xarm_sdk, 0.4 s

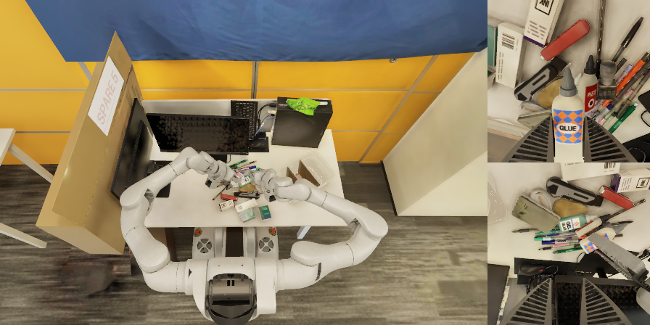R 523 -112 221, 63 27 -73, -27 96 12, 37. L 547 -21 110, 22 -43 -87, 73 66 -14, 39. Camera -130 -25 1473, 49 -2 -87, -3 -100 1
right.set_servo_cartesian([523.5, -111.7, 221.4, 171.0, 42.2, -170.2])
right.set_gripper_position(261)
left.set_servo_cartesian([546.9, -21.5, 109.6, -170.8, 27.8, 136.4])
left.set_gripper_position(278)

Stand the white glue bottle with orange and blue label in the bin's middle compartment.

right.set_servo_cartesian([514.0, -92.7, 215.0, 171.7, 46.7, -166.8])
right.set_gripper_position(256)
left.set_servo_cartesian([550.2, -5.4, 113.2, -159.8, 24.9, 156.2])
left.set_gripper_position(242)
